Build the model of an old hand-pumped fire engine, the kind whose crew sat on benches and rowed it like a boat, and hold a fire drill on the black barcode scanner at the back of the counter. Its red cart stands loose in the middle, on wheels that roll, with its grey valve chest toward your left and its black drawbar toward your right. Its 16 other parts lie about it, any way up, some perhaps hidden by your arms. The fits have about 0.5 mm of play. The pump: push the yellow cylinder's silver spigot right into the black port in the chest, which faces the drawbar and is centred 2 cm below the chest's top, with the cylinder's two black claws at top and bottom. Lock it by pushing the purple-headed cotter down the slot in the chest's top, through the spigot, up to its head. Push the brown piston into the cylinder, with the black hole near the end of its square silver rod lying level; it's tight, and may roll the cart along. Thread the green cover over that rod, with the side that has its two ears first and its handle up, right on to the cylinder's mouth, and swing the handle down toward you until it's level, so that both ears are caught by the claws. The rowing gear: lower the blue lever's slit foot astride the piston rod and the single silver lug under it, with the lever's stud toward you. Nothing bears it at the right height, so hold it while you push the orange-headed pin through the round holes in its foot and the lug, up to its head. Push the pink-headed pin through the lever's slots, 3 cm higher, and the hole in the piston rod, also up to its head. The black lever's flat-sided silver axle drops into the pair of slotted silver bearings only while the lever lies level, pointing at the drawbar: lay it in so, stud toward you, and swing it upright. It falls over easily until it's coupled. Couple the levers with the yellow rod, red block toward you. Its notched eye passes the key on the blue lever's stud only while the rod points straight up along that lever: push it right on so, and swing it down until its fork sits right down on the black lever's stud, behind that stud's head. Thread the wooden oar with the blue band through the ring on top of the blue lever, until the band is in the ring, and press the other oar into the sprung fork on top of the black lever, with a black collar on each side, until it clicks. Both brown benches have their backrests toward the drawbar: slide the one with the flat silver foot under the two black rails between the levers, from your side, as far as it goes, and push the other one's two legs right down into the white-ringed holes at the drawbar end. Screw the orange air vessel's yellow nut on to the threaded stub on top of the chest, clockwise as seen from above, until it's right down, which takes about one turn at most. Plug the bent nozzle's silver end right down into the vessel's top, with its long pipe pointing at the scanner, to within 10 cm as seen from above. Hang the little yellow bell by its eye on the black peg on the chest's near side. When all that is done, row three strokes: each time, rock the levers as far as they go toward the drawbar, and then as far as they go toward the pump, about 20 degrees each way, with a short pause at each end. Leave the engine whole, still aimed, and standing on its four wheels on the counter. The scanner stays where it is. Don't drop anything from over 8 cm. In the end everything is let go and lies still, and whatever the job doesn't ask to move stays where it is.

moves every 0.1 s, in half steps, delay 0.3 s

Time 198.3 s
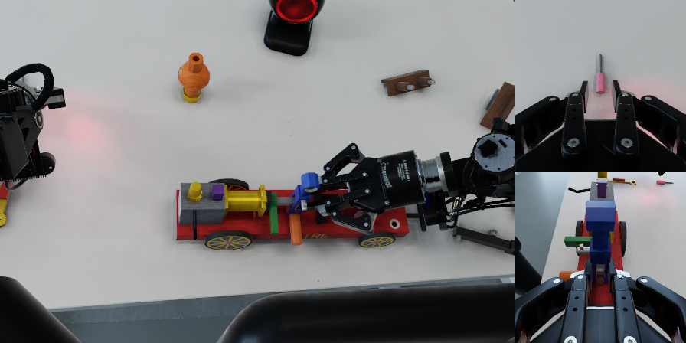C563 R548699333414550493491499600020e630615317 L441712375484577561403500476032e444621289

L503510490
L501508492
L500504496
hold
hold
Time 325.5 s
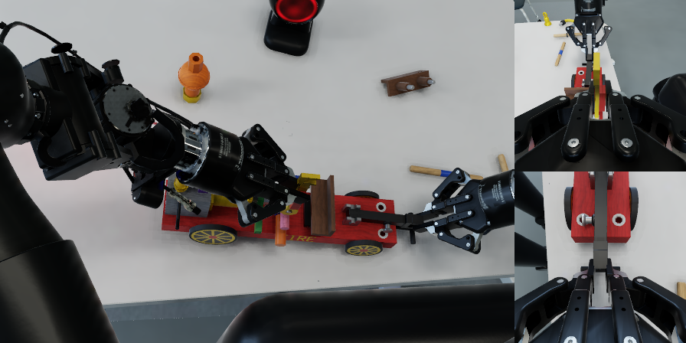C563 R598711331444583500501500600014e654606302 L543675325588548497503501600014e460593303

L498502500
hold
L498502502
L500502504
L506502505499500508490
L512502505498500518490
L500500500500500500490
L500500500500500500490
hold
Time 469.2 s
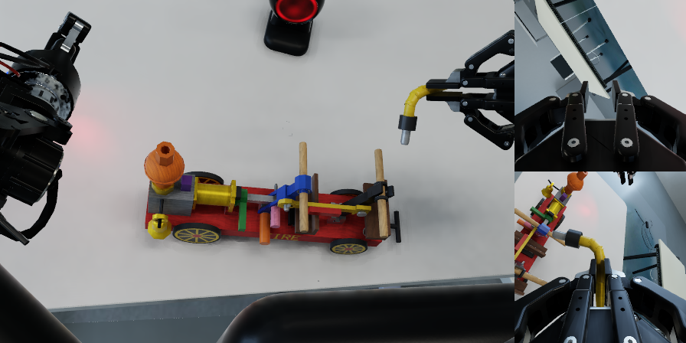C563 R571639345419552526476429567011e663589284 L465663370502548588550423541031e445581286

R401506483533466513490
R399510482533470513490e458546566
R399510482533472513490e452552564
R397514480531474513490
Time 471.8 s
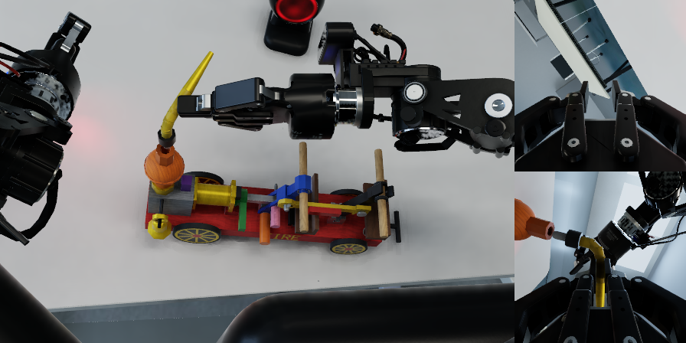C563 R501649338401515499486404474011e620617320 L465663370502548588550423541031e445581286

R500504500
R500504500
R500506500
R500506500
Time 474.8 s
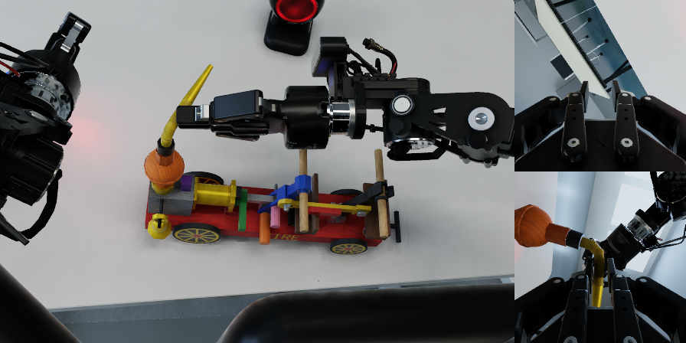C563 R501655338401513498488404475019e619622319 L465663370502548588550423541031e445581286

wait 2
R520490500
R542480500
R558476508496502498500
R562474508492502495500
R576472505485504491500
R590472503477508486500
R606478502468512481500
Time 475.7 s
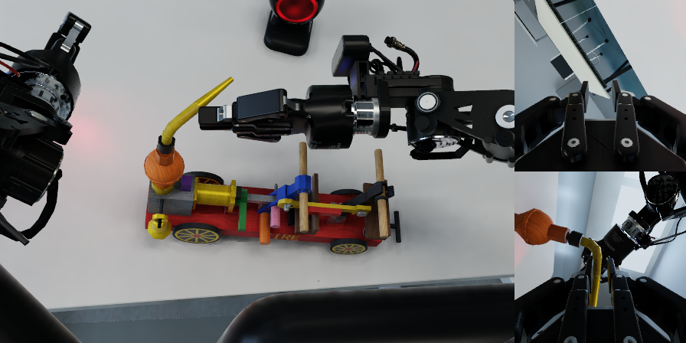C563 R509652337401514497487403478019e626619317 L465663370502548588550423541031e445581286

R617482499462512478500
R620490501460516476500
R616492503458520474500
R612494501456522474500
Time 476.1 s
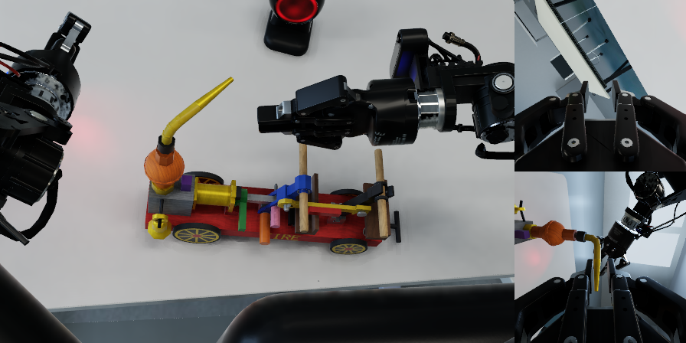C563 R527648335403525497475403500019e641609312 L465663370502548588550423541031e445581286

R610494500458524474500
R606506500458526472500
R604514502458528472500
R596532501460532472500
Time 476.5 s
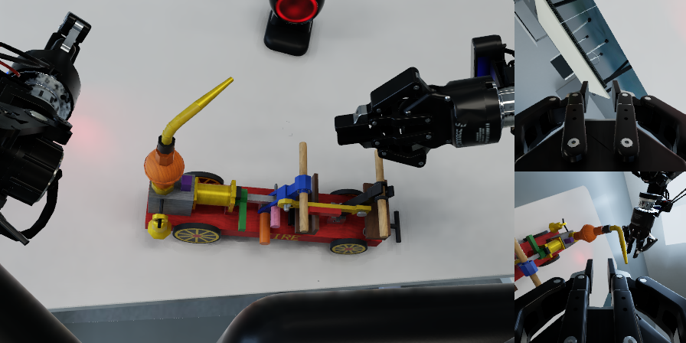C563 R550648334409542497460416536019e653597301 L465663370502548588550423541031e445581286

R588546500460534474500
R577564497460534474500
R568576500462536472500
R554588499464538474500
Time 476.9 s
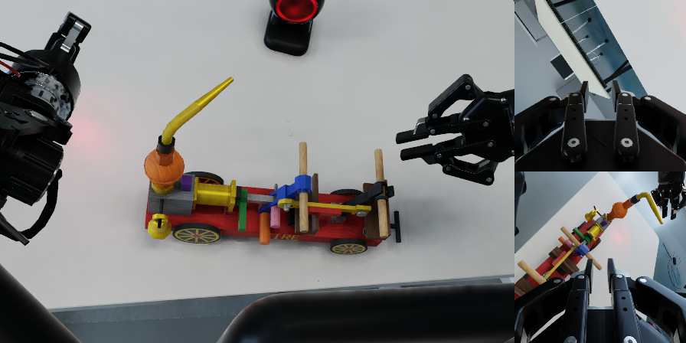C563 R570654332419559498456442568019e659590292 L465663370502548588550423541031e445581286

R544596498464540474500
R539604494466538477500e479502534
R535608493470536477500e474506542
R532604499476532478500
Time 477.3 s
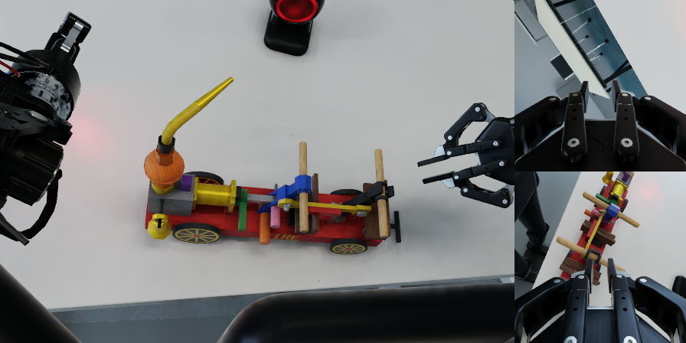C563 R583670332432573500469471591019e660591291 L465663370502548588550423541031e445581286

R526602496480530482500
R521598492483524486500
R511586491489516489500
R497568494493508493500
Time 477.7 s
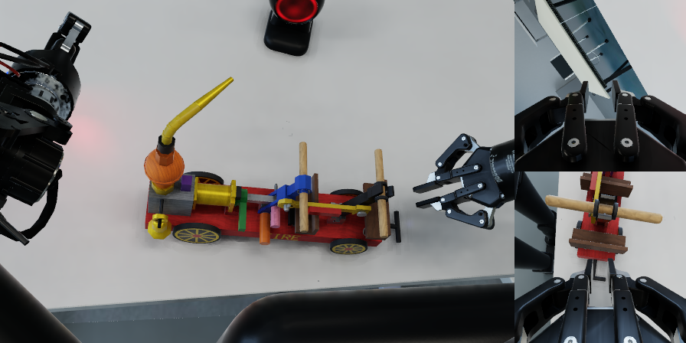C563 R590691332444583501492493599019e655594298 L465663370502548588550423541031e445581286

R487556493
R490532497
R496512496
hold
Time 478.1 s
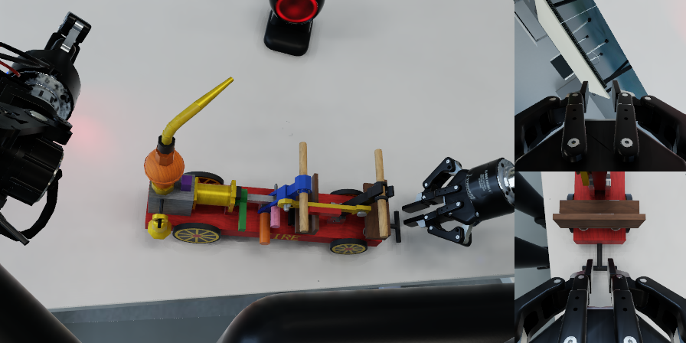C563 R592705331450586501502500600019e652600304 L465663370502548588550423541031e445581286

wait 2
L523480488496502504500
L546460478491506509500
L573432473487514513500
L583418468484518517500
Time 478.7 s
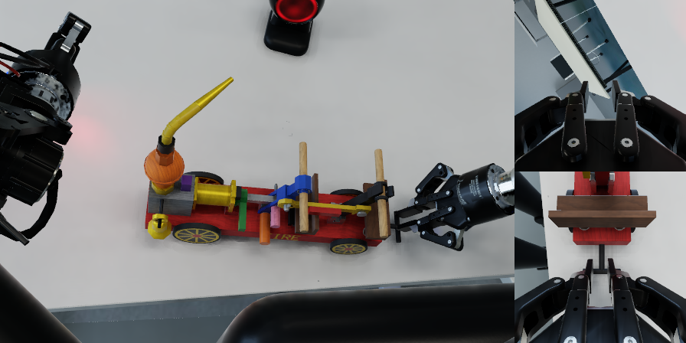C563 R591710331450587500502501600019e650603305 L465663369501549587550424542031e446580285

L593408469482524520500e570396456
L592412467480526522500e579400449
L596420467480530522500
L598432463478532522500
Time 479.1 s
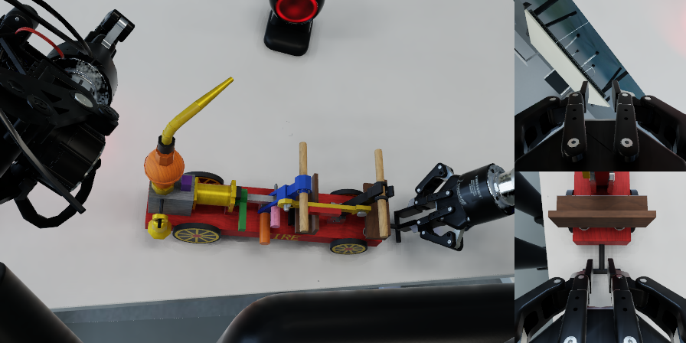C563 R590710331450587500502501600019e650603305 L478653362503561579560435547031e453567280

L598458461478532522500
L600478459478532520500
L597512457474534520500
L590530460476536518500
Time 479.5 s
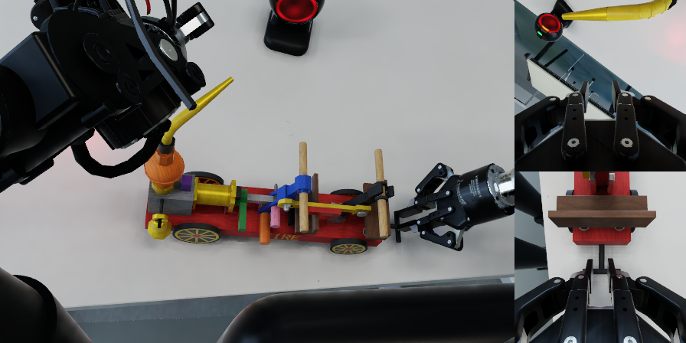C563 R590710331450587500502501600019e650603305 L497642353509576565578454543031e467552273

L582556458474536516495
L576572459473534513495
L574584461473534511500
L574588461475534510500
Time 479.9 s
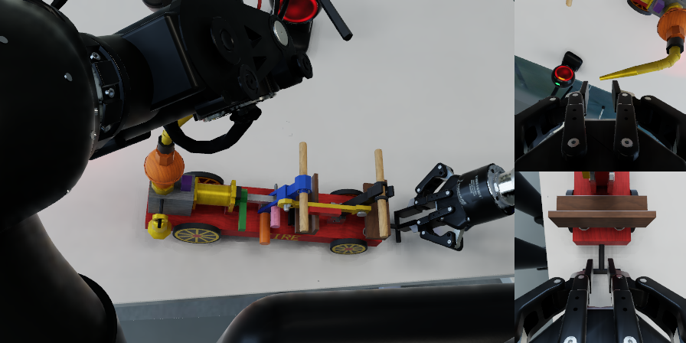C563 R590710331450587500502501600019e650603305 L515643345512586550590470530031e478549274

L570588460477530508500e571540553
L568584462479526506500e568546549
L557576469485520505500
L546570476490514503500
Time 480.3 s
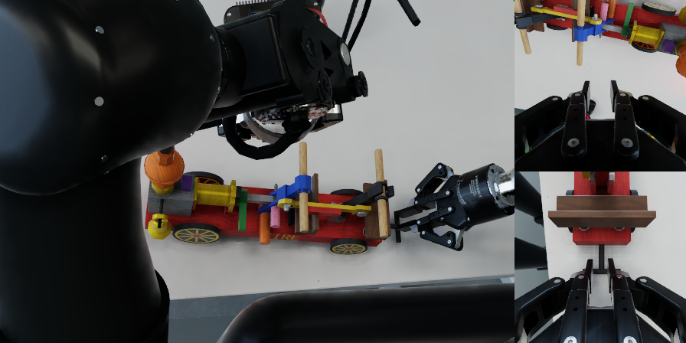C563 R590710331450587500502501600019e650603305 L533660337515595528598481510027e491556287

L529560489494508501500
L516552498e503544536
L506530501e492528525
L502512498
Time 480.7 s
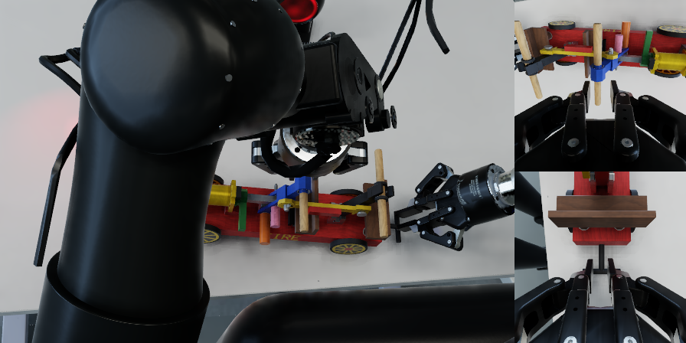C563 R590710331450587500502501600019e650603305 L543675332516597517599484499027e501564295

hold
hold
hold
hold
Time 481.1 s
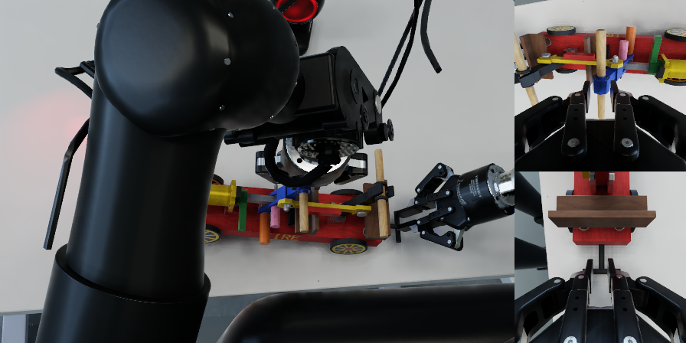C563 R590710331450587500502501600019e650603305 L545680331516597516599484498027e501569299

R492512501
R484526502
R480532498
R480532494
R484524494
R488516495
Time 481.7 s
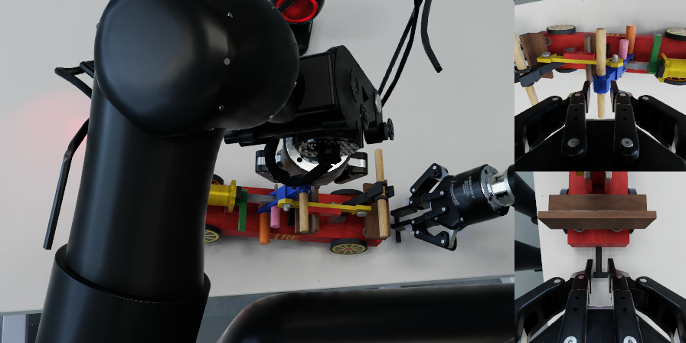C563 R589713332450587501503500600019e649606307 L545680332516597516599484498027e501569299

R494508499500500500480
R496504500500500500480
R498500498500500500491
R500500498500500500492
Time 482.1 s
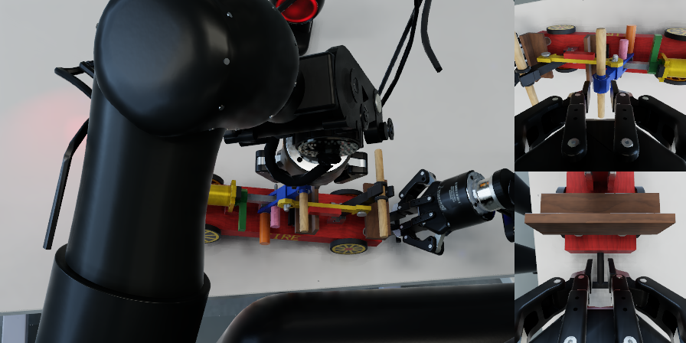C563 R587717331450587501502501600014e647609308 L545680332516597516599484498027e501569299

R500500498500500500492
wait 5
L502514502
L504528504
L504532502
L502530500e488532521
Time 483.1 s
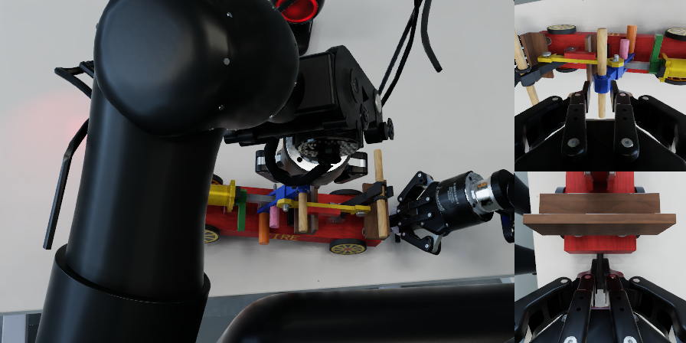C563 R586717331450587501503500600008e646609309 L545680332516597516599484498027e501570300

L488514501e470518517
L474500498
L464492501
L460492500
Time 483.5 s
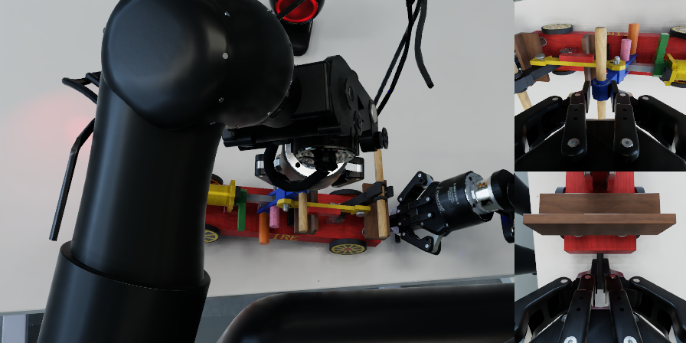C563 R586717331450587501503500600008e646609309 L545685333516597517599485497027e501573302

L464494503
L472496503
L486498501
L496498500e488502501
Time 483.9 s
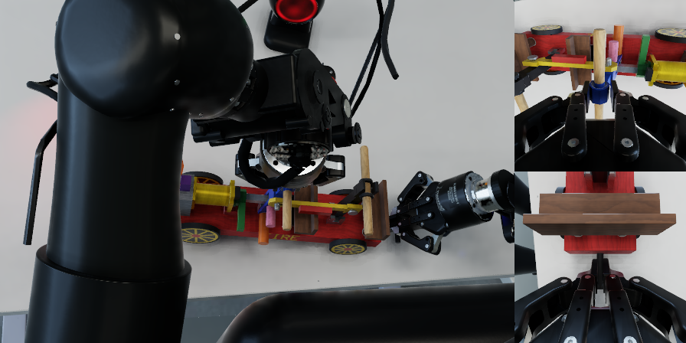C563 R586717331450587501503500600008e646609309 L538685332516597516599484498027e495573303

L516500500e502508504
L532502499
L544508498
L549512497
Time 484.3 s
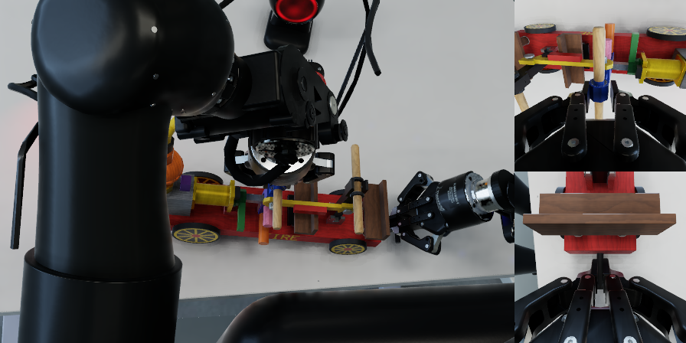C563 R586717331450587501503500600008e646609309 L536684333516597516599484498027e493573303

L541514496
L530512497
L516508498
L511506495
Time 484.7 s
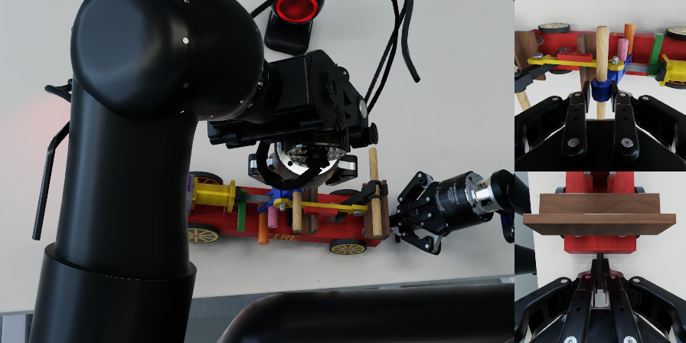C563 R586717331450587501503500600008e646609309 L544685333516597516599484498027e498575304

L507504495
L505502494
L505502494
L507502495
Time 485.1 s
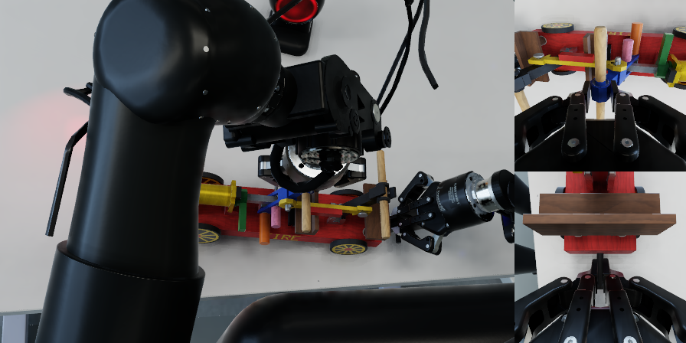C563 R586717331450587501503500600008e646609308 L546686333515597517599485498027e500576304

L507502495
L505502494
L505502494
L507502495
L507502495
L505502494
L488496495
L470490495
L444490501
L427490505
L427498503
L437502504
L452506501
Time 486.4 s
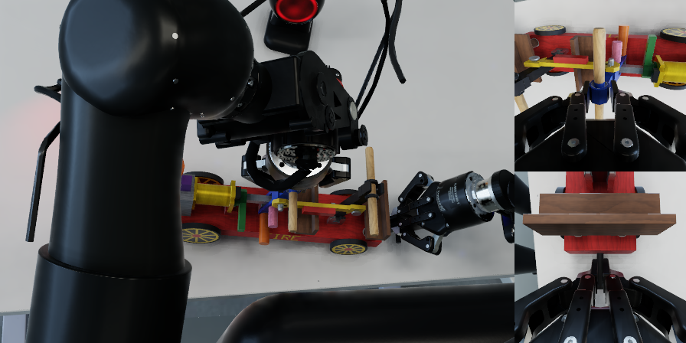C563 R586717331450587501503500600008e646609308 L539685332516597516599484497027e495574304

L464508499
L482506496
L492504497
hold
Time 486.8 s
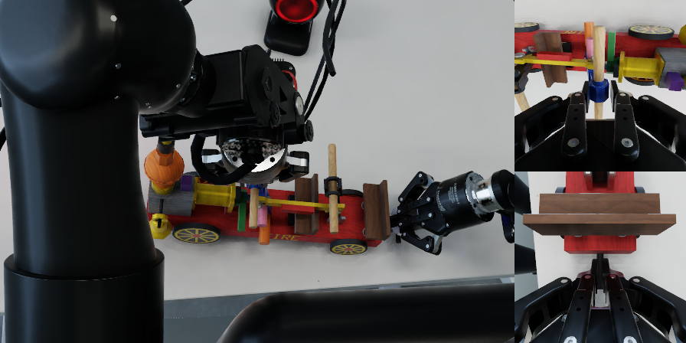C563 R586717331450587501503500600008e646609308 L528686333516597517599485498027e487573303

hold
hold
hold
hold
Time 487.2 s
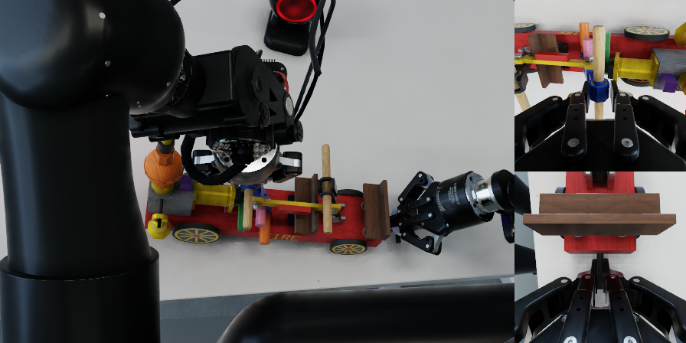C563 R586717331450587501503500600008e646609308 L526686333516597517599484498027e485573303

hold
L518496498
L536490497
L562488500
L576488503
L576496501
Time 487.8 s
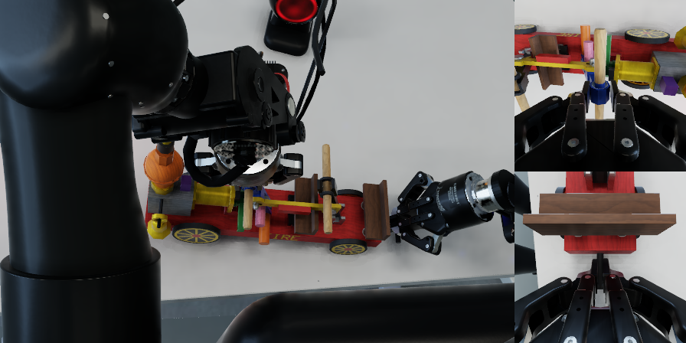C563 R586717331450587501503500600008e646609308 L528686332516598515599484499027e487573303

L568504500
L552508501
L542510500
L524506498
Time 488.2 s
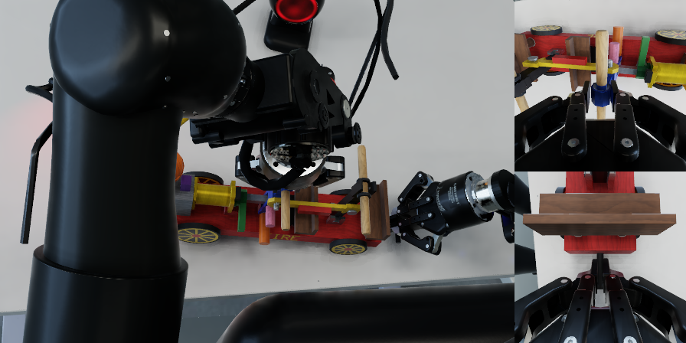C563 R586717331450587501503500600008e646609308 L539685332516598516599484499027e494574304

L514502497
L510500497
L510498497
L510498497
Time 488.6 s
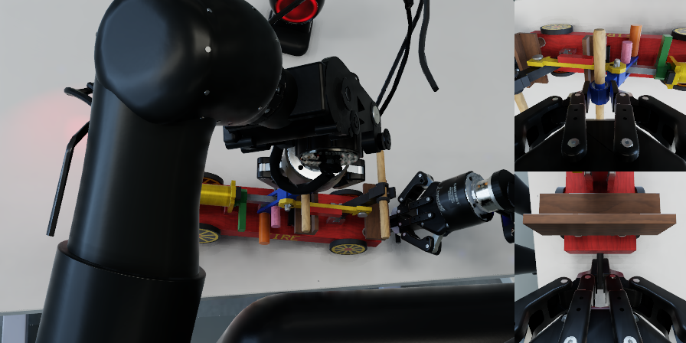C563 R586717331450587501503500600008e646609308 L546687333515598517599486498027e500577304

L508500497
L508500497
L510498499
L510498499
L508498497
L508498497
L510498499
L490494499
L470488499
L443486503
L429486507
L431494505
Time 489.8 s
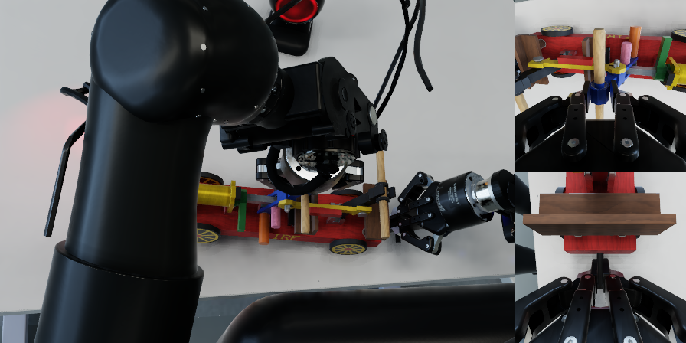C563 R586717331450587501503500600008e646609308 L545686332515598516599485498027e498576304

L443500505
L458504502
L468506501
L484504500
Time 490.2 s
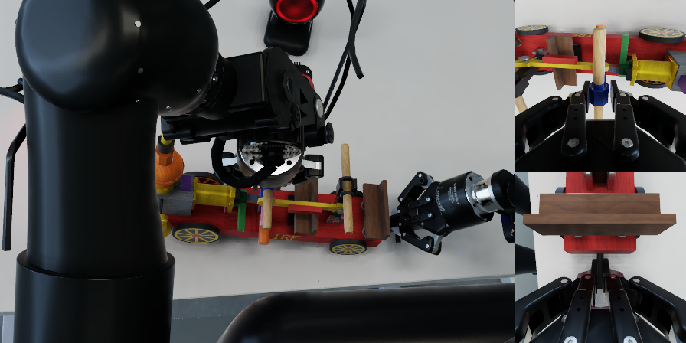C563 R586717331450587501503500600008e646609308 L531685333515597516599485498027e490573303

hold
hold
hold
hold
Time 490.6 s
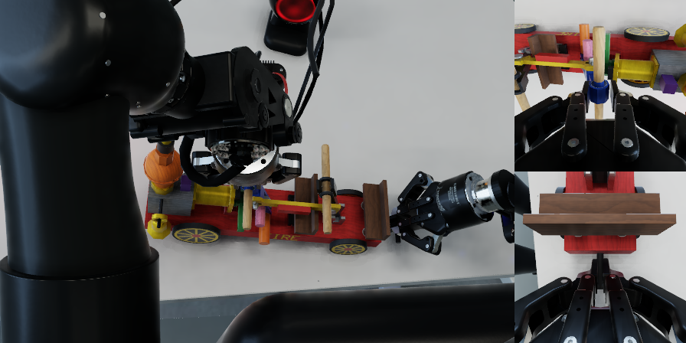C563 R586717331450587501503500600008e646609308 L526686333516597516599484498027e486573303

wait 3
L518494500
L538488500
L564488500
L580488502
L580496500
L572504501
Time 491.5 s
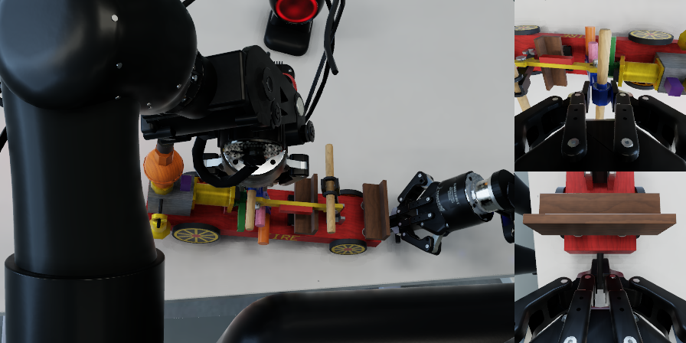C563 R586717331450587501503500600008e646609309 L530686332515598515599485499027e488573303

L554508501
L542510498
L526506498
L516500498
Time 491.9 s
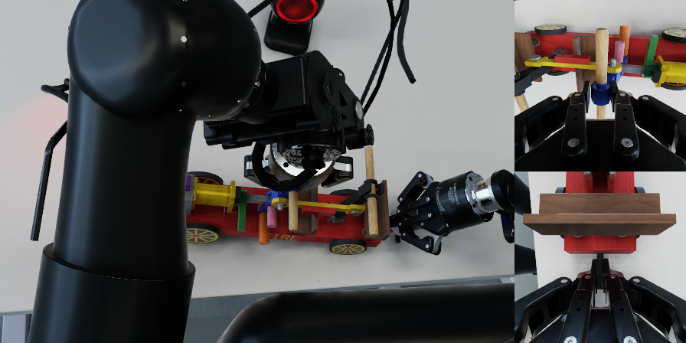C563 R586717331450587501503500600008e646609309 L543686332515598516599485498027e497575304

L512498497
L512498497
L512498497
L512498497
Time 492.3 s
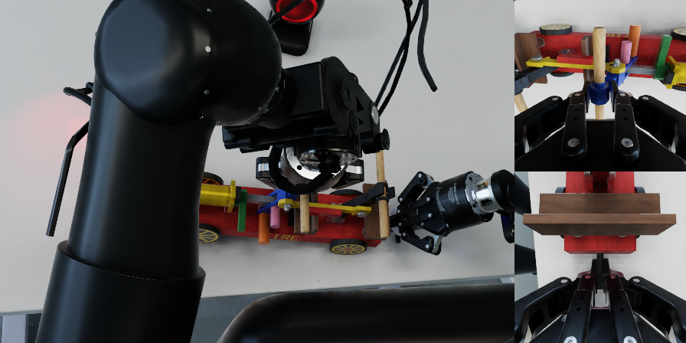C563 R586717331450587501503500600008e646609309 L546687333514598517599486498027e500577304

L510498497
L510498499
L508498499
L506498499
L506498499
L506498499
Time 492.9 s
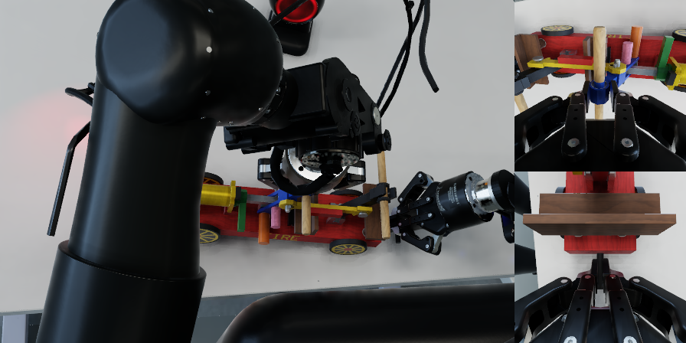C563 R586717331450587501503500600008e646609309 L546687332515598516599485498027e500577304

L488492501
L468488501
L439486504
L421488507
L421496507
L433502506
L447506503
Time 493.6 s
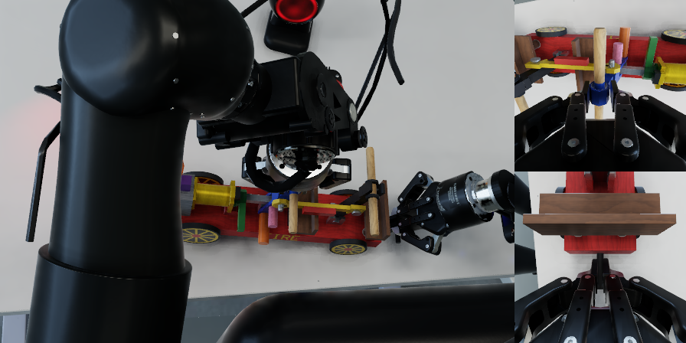C563 R586717331450587501503500600008e646609308 L539685332516597516599484497027e495574304

L460508500
L476506500
L488504499
L494502499
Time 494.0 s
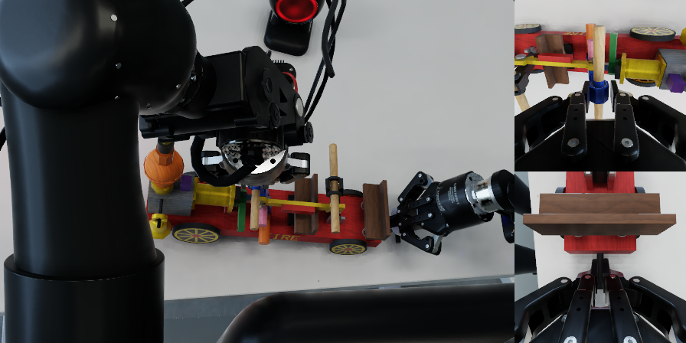C563 R586717331450587501503500600008e646609308 L528686333516597517599484497027e487573303

L494500499
L494500499
L494500499
L496500500
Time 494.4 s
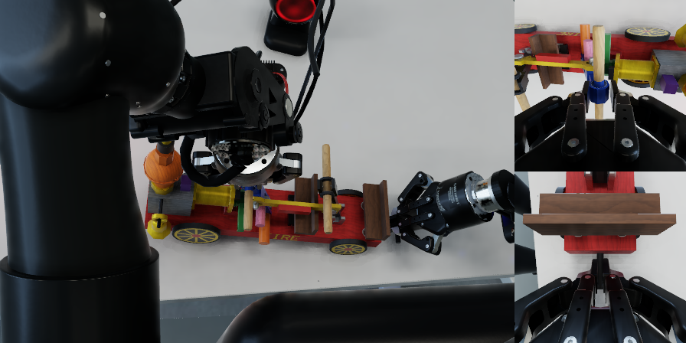C563 R586717331450587501503500600008e646609308 L526686333516597516599484498027e485573303

hold
R500500500500500500514 L498500500500500500505
R500500500500500500513 L498500500500500500505
R500500500500500500510
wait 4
